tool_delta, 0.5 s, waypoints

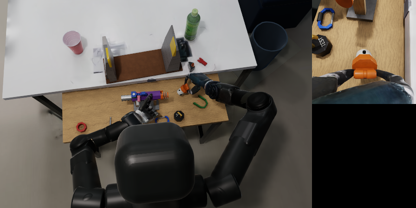R 139 1197 498, -57 79 -22, -26 8 96, 31, tips -20 94 157, -25 148 172, -25 101 110, -42 106 103, -57 111 98. L -37 1154 435, 44 0 90, -5 100 2, 41, tips 7 89 166, 4 142 182, 26 102 112, 42 102 104, 58 110 101. Camera 1219, -1 95 33, 100 1 0

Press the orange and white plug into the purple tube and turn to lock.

R516474505506551549469 L500500500500500500459t500500500i500500500
